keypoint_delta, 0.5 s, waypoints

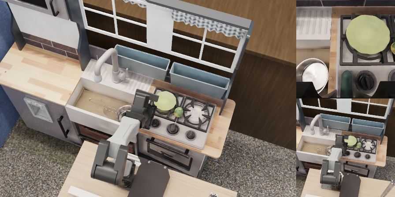R -19 1435 702, 21 81 55, 94 0 -35, 36. Camera 1456, 0 87 50, 100 0 0

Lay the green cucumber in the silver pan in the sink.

R501500503506497501497497503
